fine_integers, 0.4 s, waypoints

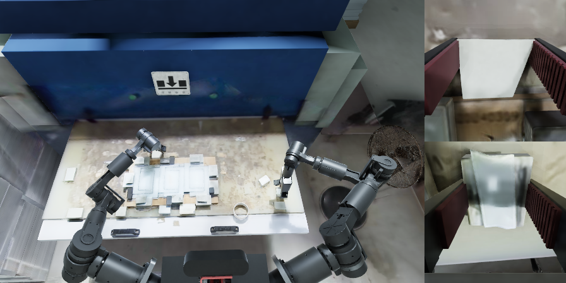R 400 -397 15, -2 -13 -99, 99 -11 0, 49. L 668 317 20, 28 -1 -96, -2 -100 1, 61. Camera -101 17 1352, 53 -2 -85, -3 -100 1
40010,-39685,1531,22744,20369,-1520,4899,66788,31700,2047,31003,-355,4395,6087

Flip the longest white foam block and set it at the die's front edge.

40188,-39513,1582,22750,20354,-1398,4259,66347,31799,1945,31029,-207,4333,5427
